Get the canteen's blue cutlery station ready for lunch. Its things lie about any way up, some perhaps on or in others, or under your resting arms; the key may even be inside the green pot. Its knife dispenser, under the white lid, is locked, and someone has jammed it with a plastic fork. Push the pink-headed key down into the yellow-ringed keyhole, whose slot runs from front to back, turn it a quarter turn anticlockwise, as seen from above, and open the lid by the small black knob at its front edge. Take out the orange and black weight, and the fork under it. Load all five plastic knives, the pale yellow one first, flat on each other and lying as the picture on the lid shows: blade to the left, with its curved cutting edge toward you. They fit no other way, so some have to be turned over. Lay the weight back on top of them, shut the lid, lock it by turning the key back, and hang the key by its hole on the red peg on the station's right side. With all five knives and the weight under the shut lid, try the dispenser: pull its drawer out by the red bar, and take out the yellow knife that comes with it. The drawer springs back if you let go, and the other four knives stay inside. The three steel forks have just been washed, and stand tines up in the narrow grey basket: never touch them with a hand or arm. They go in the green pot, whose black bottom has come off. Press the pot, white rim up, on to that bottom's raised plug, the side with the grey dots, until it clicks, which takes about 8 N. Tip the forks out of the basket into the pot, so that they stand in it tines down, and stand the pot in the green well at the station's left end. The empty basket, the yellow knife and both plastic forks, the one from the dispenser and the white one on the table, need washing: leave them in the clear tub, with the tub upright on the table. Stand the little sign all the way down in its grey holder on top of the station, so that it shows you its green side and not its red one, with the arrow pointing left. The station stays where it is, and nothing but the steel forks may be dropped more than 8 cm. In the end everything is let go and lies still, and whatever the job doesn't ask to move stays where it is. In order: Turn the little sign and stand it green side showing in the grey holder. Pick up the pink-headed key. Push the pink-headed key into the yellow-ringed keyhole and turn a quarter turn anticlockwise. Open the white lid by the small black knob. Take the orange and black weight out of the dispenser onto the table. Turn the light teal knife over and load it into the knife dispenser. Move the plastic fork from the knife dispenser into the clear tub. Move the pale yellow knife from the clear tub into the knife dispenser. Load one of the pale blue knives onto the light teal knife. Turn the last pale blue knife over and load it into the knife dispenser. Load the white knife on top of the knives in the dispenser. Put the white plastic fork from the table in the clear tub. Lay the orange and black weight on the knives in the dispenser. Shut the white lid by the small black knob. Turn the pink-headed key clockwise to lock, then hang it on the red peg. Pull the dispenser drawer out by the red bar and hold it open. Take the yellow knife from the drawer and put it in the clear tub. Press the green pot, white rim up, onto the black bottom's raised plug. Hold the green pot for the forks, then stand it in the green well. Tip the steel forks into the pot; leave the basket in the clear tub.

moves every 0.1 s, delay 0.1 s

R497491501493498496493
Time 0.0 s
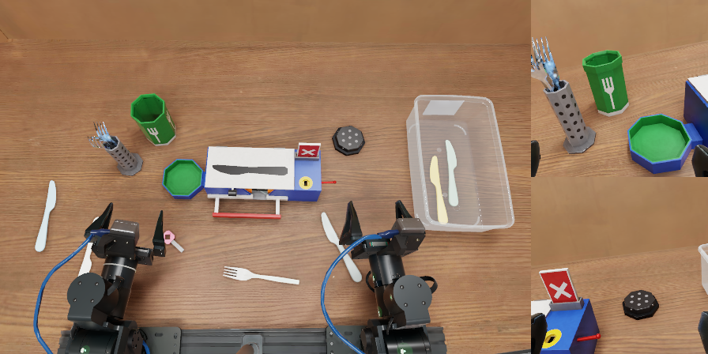C570 R550673298490507599598515509093 L436680298510515598598518488093

R494482503487496493493
R490466505485494490490
R488453507489492489493
R486456511489491488490
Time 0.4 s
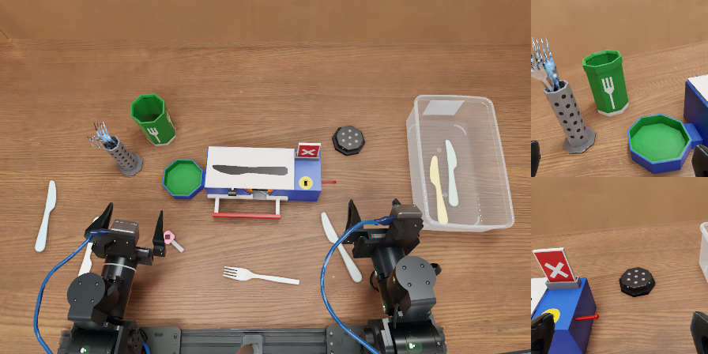C570 R549672299489528595599511508082 L436680298510515598598518488093

R486460513488490488493
R485462516488489488490
R485462518489489489493
R483464521489488489490
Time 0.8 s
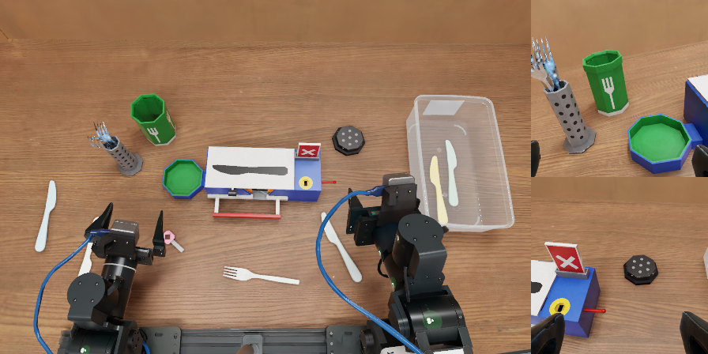C570 R546664302486548587599502514071 L436680298510515598598518488093

R482467522489487489492
R481472524489486490489
R481475526489486490493
R480478527490486491490
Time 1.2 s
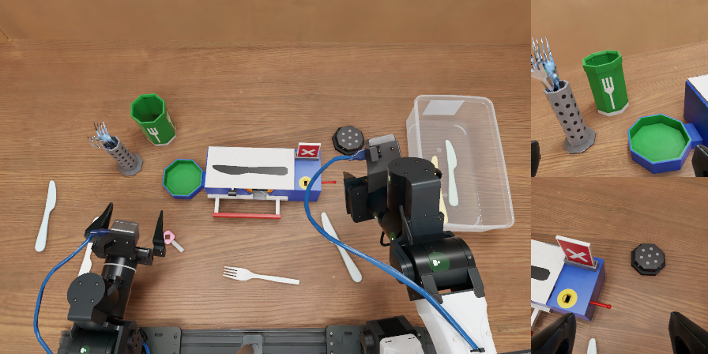C570 R541659310484570570596495527056 L436680298510515598598518488093

R479481528490486491493
R478487528489485492491
R478491529488485492494
R477496528488485493495
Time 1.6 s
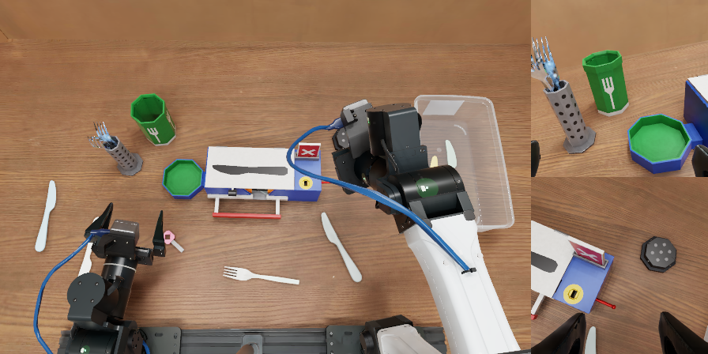C570 R535657318485584552591492540045 L436680298510515598598518488093

R476499528488484493500
R476503526488484494500
R476507526488484495500
R477510523489485496500
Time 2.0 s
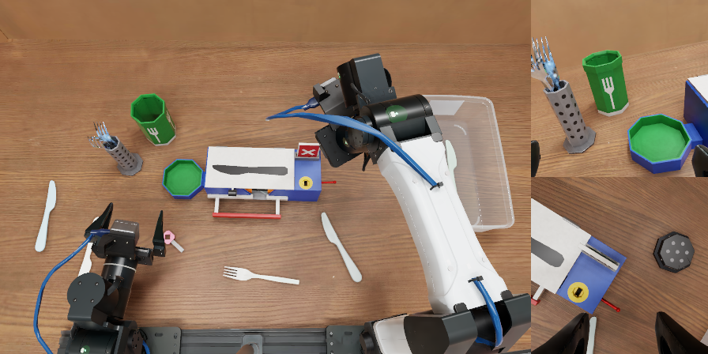C570 R530661326487594531584494554042 L436680298510515598598518488093

R479510520490486497500
R481508516492488498500
R485502512497491499500
R488502509500493500500
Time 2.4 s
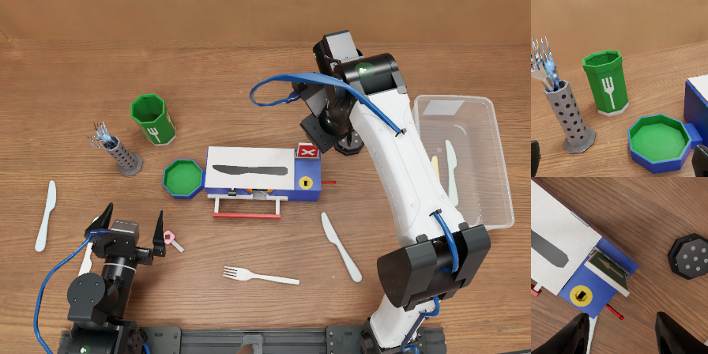C570 R525667331490598514578499563042 L436680298510515598598518488093

R490502506500494501500
R491504506500495501500
R491505506499495501500
R491505505499496501500
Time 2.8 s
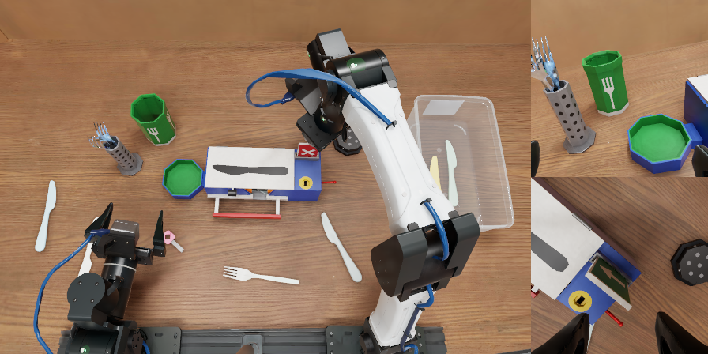C570 R524669332491599512575499566042 L436680298510515598598518488093

R491505505500496501500
R491504505500496501500
R491503505500496501500
R492502505500496501500
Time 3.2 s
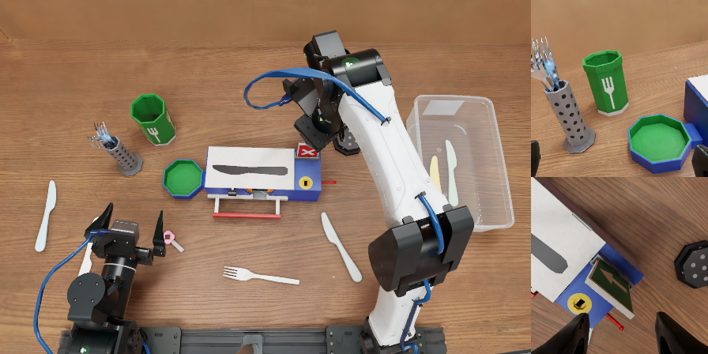C570 R523672333491599509574500567042 L436680298510515598598518488093

R492499505501497501500
R493496505502497502500
R493495504502497502500
R493495504502497502500
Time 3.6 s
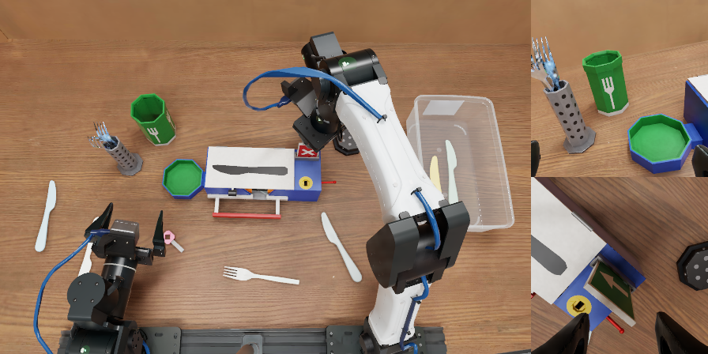C570 R523673333491599508574501568042 L436680298510515598598518488093

R494496503502498501500
R496499502
R498500501
hold
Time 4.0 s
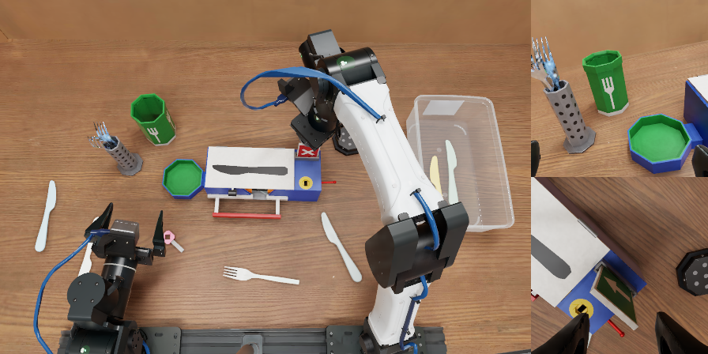C570 R521672334490599509572500569042 L436680298510515598598518488093

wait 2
R500501501501508501504
R500501500502517501500
R501503497501524501509
R504504491500528501507
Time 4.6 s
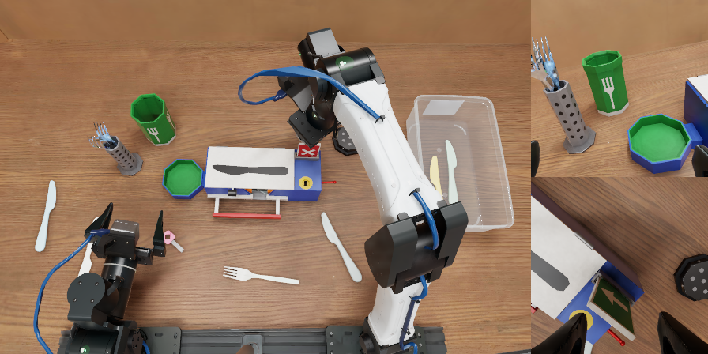C570 R520672336489599513577500564046 L436680298510515598598518488093

R506501491501530500509
R508496490502531500506
R508493491503532500509
R509494491503532500506
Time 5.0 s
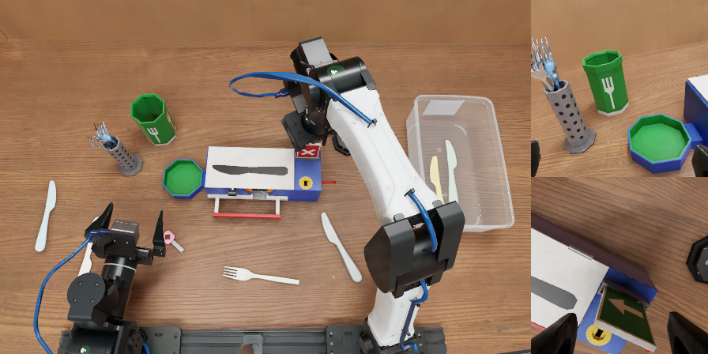C570 R519675335491599514590502543058 L436680298510515598598518488093

R509496492503532500509
R509498492503531500506
R509502492503528499506
R510504491503524499500
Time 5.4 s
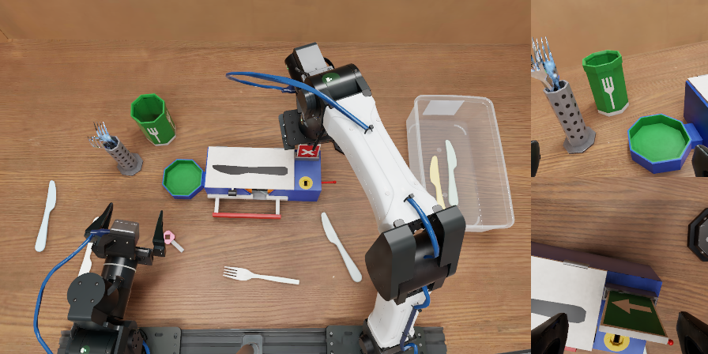C570 R519676335494598518599503516068 L436680298510515598598518488093

R510502492503517498500
R510501492502511498500
R509500493502507498500
R509501492502505498500
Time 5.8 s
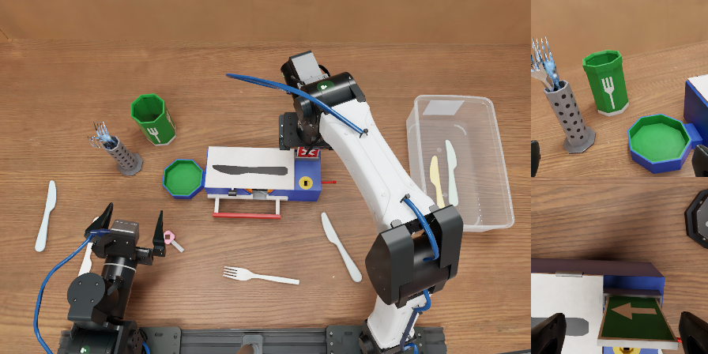C570 R519679334496598519600503502070 L436680298510515598598518488093

R509502493502504498500
R509502492502504498500
R509502493502503498500
R509499492502503498500
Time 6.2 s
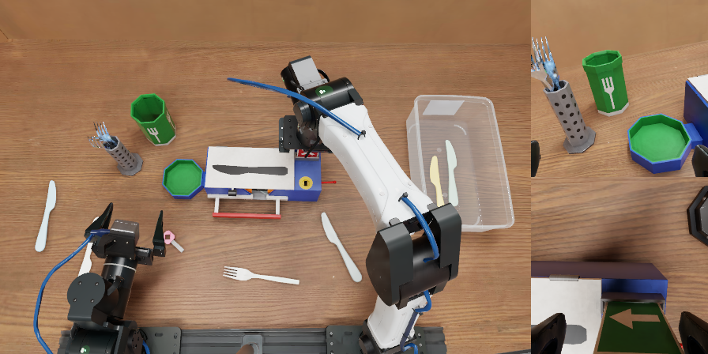C570 R519682334496598519600503501070 L436680298510515598598518488093

R509496493502503498500
R509494493502503498500
R508493494503503498500
R508493494503503498500
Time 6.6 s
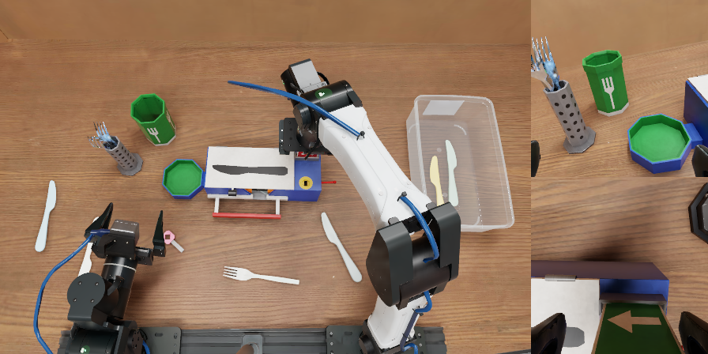C570 R519684334497598519600503501070 L436680298510515598598518488093

R508493493502503498500
R507493496502502498500
R505497497
R503501497
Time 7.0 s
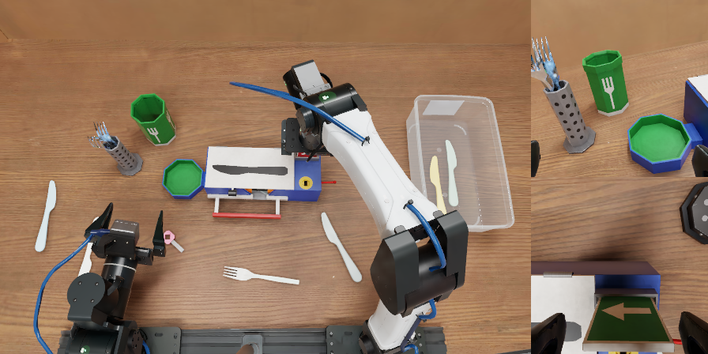C570 R520681333498598522600502499070 L436680298510515598598518488093

R502502498
hold
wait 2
R500500500499500500495
R500500500500500500495
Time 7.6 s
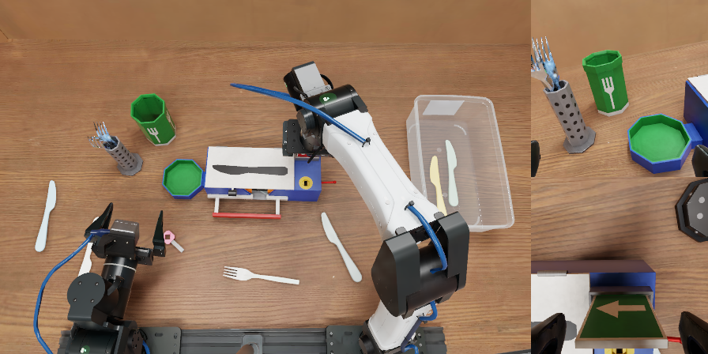C570 R521682332499598522600501498069 L436680298510515598598518488093

R499500500500500500490
R499500501500500500490
R499500501500500500490
R499500501500500500490
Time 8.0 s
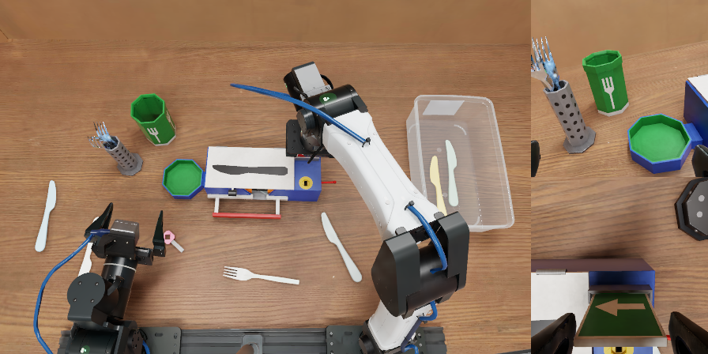C570 R521682332499598521600501498056 L436680298510515598598518488093

R499500501500500500490
R499500501500500500490
R499500501500500500490
R499500501500500500490
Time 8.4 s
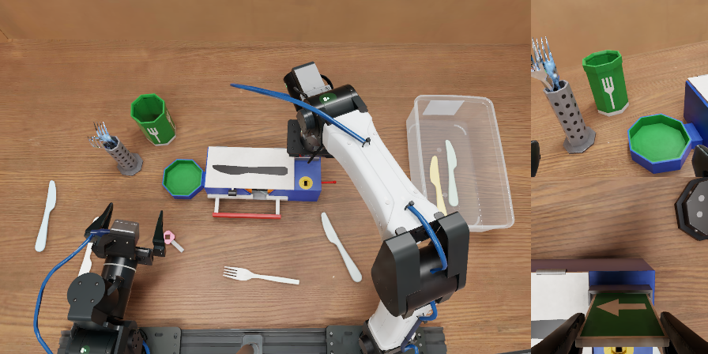C570 R521682332499598521600501498046 L436680298510515598598518488093

R499500501500500500495
R499500501500500500495
R500492502500500501495 L503499500493500495500
R500484502501500501505 L507499500487501490500
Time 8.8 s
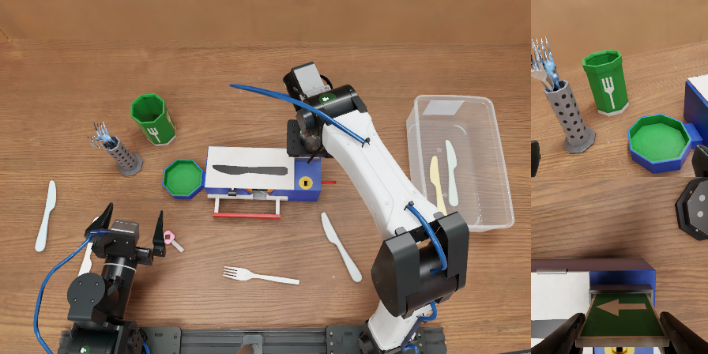C570 R521682332499598521600501498046 L436681298510517598598518487093

R499475504 L510492501483501486500
R499470503 L511481502485501484500
R498473500506496502500 L511479503485501483500
R496479497511492503500 L513481502485501482500
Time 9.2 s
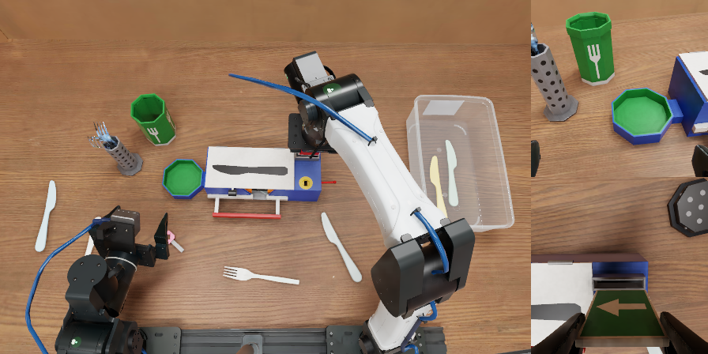C570 R521674332499598521600501498046 L438684298513538592599503485093

R495486489514487503500 L515481503485502481495
R496487480516483502500 L515481503485502481495
R496491478516481501500 L515481504485501481500
R497495477516480500500 L515481504485501481500
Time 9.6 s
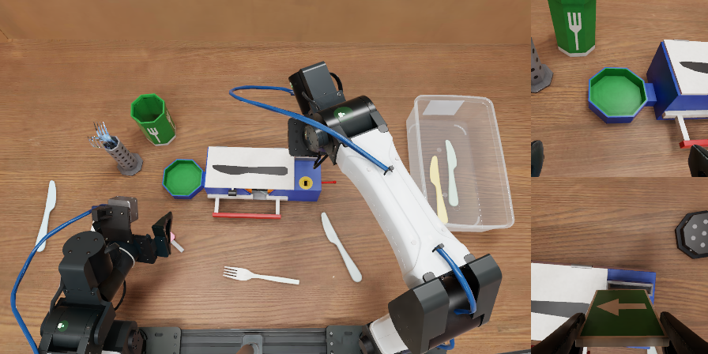C570 R519668330492592538599505509046 L442683297522555581597483486089

R496497477516480500500 L515480504485501481500
R495498476515479500500 L515480504484501481500
R494498476515479500500 L516480504485502481500
R493499477516478500500 L516479505485502481500
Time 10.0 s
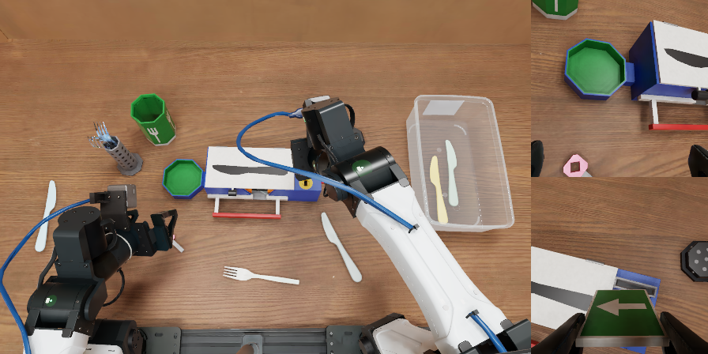C570 R519666323482582555596503527046 L446681296532567567593463493089

R492500476516478500500 L516480505485502481495
R492500476516478500500 L517479506485502481495
R491500476516478500500 L517480506485502481500
R491501476516478500500 L517480505485502481500
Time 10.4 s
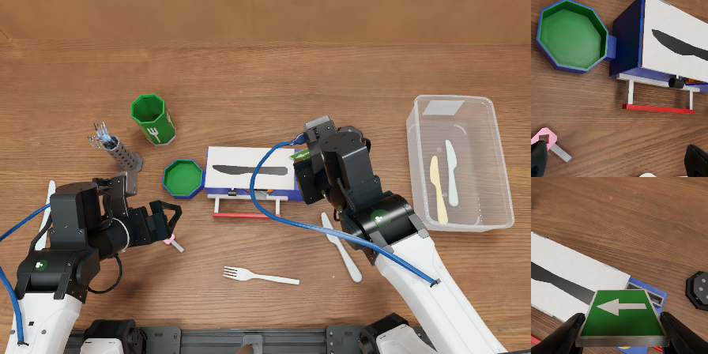C570 R518663317469568566590498545046 L450680295544575549585447503084

R491501476516478500500 L517479506486501481500
R491502476516478500500 L517479506486501481500
R491502477516478500500 L518480506485501481494
R491502477517478500500 L518481507484501481494
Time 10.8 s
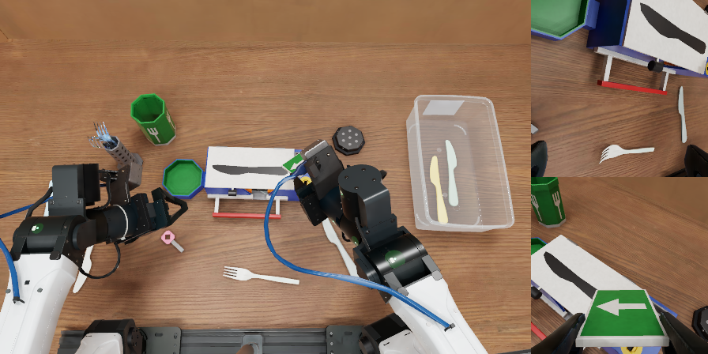C570 R516661311455554571581490558046 L454678295556576534576437514084

R491502477517478500500 L518480507484501481500
R491503476517478499500 L518480508484500481500
R490503475517478499500 L519480508485500480500
R490503475517477500500 L520480508485500480500
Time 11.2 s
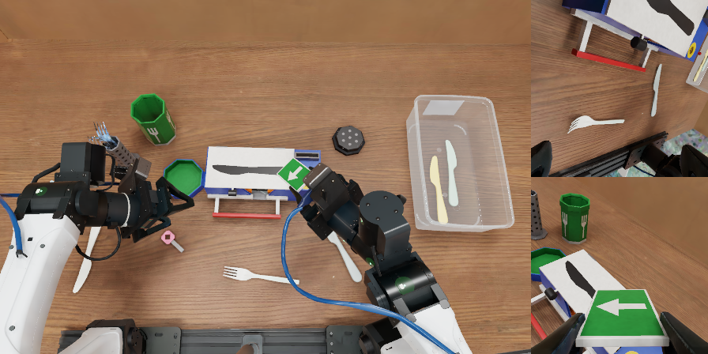C570 R515659304440536571568477570046 L460675294570570514564430532078

R489503475517477500500 L522479507484500480494
R489503474517477500500 L523478508484500480494
R489503472517477500500 L526478508483501480494
R489503472517477500500 L529477508483501480500
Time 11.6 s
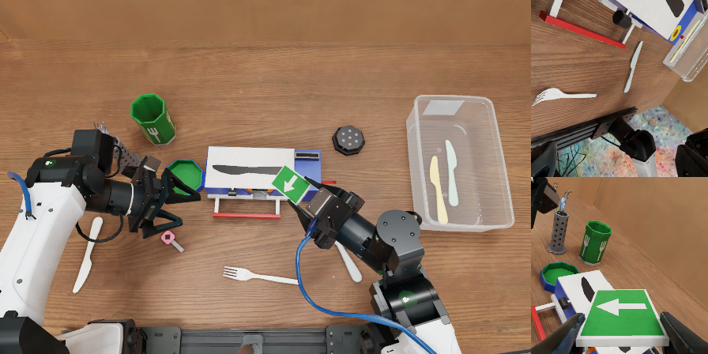C570 R513656298426520564555463575046 L466673295581559501552429548072

R489504472517477500500 L533476508483501480500
R490505471517477500500 L536474508483500480500
R491506472515478500500 L540472508484499481500
R493506475512481500500 L540472508486498483500
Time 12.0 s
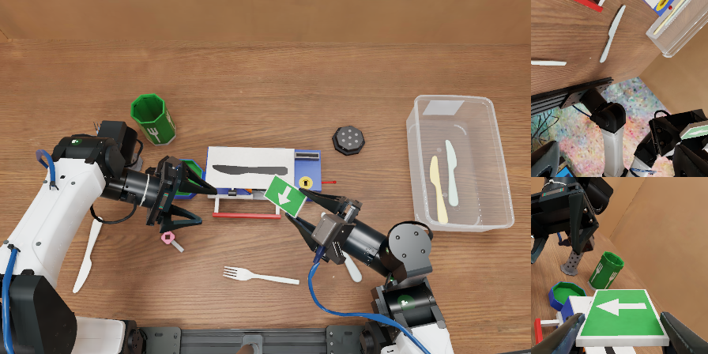C570 R511654292415505552542447574046 L475669295589544488541432561070

R494508478509484500500 L536473508487498486500
R496510483505487499500 L527476506487498489500
R497513489500491499500 L522480503489498492500
R499512493499495499500 L520482502493499493500
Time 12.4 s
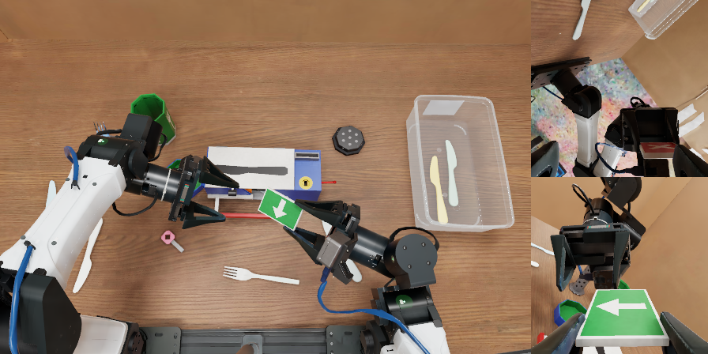C570 R510652287408498540532438571046 L485664297593533485534434567070

R500512496499497499500 L517484499494499495500
R500511497 L514485495494499495500
R501511498 L511486493494499496500
R501511498 L510487492494500496500
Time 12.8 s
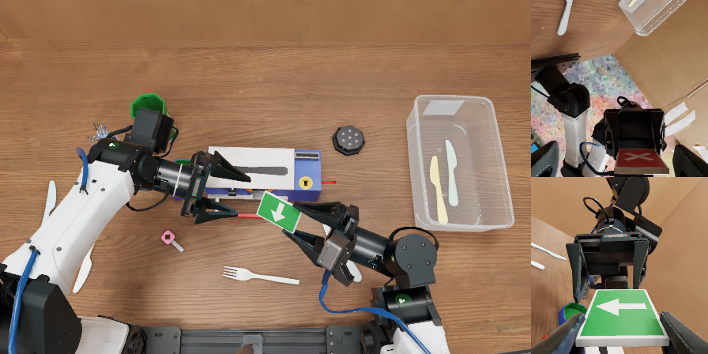C570 R509653286407498537530438572046 L491662298594530485531435569070

R501508499 L510488493495500496500
R500504500 L509489493497501496500
R500502500 L507489493497501497500
L505490494498501497500
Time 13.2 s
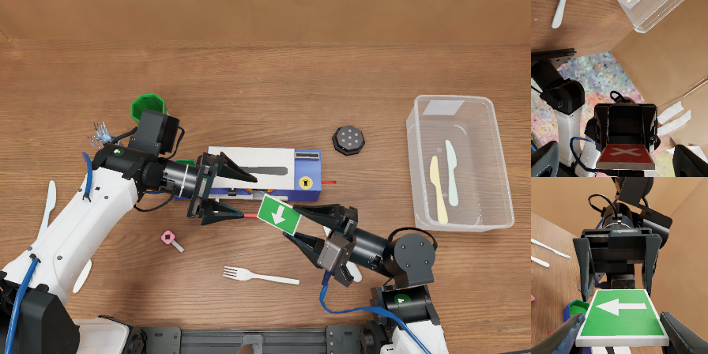C570 R510655286407499536529438573046 L493661297595529485531437572070

L503490495499501497500
L502491495500501497500
L501491495501501497500
L501491495501501496500
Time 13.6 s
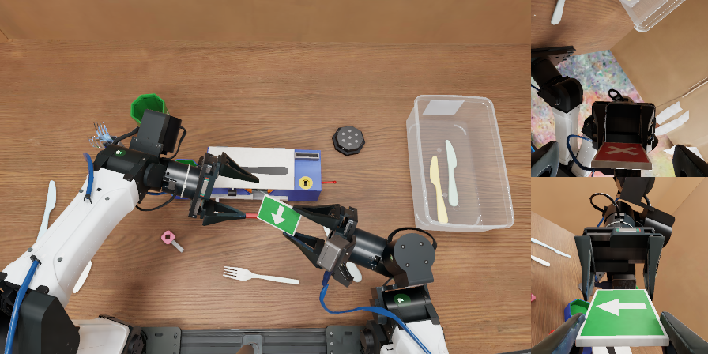C570 R510655286407499536529438573046 L494661297595529485530439573070

L502491495501501496500
L502493496500501497500
L501495497
L500498499
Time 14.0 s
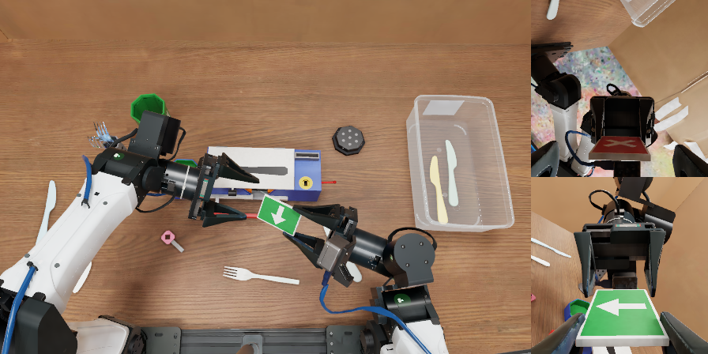C570 R510655286407499536529438573046 L494659296595527484529438573070

hold
hold
hold
hold
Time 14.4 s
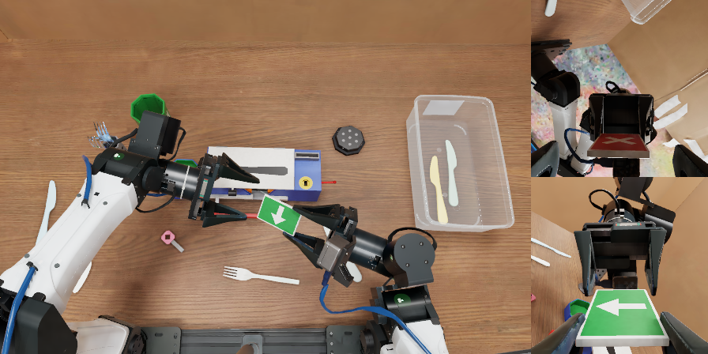C570 R510655286407499536529438573046 L494659296595526484529438573070

L506498496500499501500
L511496493500498502500
L513496490498497503500
L509499493496496504500
L507503496494496505500
